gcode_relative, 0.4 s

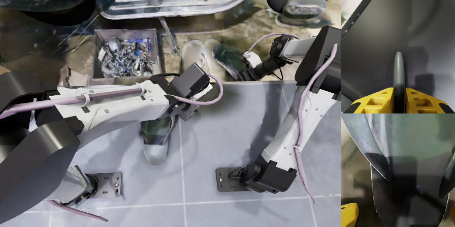R 445 -402 23, 17 16 -97, 54 -84 -4, 94. L 254 -73 184, 26 -33 -91, -79 -62 0, 10. Camera 55 5 719, 30 -3 -95, -4 -100 2

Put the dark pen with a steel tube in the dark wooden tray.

T1 G91 G1 X4.5 Y3.4 Z-18.9 A-0.1 B0.1 C0.0 S93.6
T2 G91 G1 X30.3 Y31.1 Z6.5 A0.0 B-0.4 C9.8 S0.0
